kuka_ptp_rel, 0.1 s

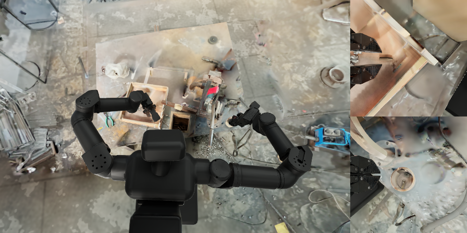R joints 101 -87 -79 -104 -156 34 -49, 332 -435 128, 10 12 -99, -62 -77 -16, 5. L joints -85 41 -117 -105 -10 15 -60, 391 141 55, -1 -1 -100, -60 80 0, 26. Camera 1 -44 1254, 30 1 -95, 6 -100 1

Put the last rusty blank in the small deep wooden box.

R: PTP_REL {A1 -0.13, A2 -1.70, A3 0.06, A4 1.83, A5 -0.28, A6 0.28, A7 -1.41}
R: GRIP(0.0)
L: PTP_REL {A1 0.12, A2 -0.09, A3 -0.03, A4 0.10, A5 0.02, A6 0.03, A7 0.09}
L: GRIP(25.7)
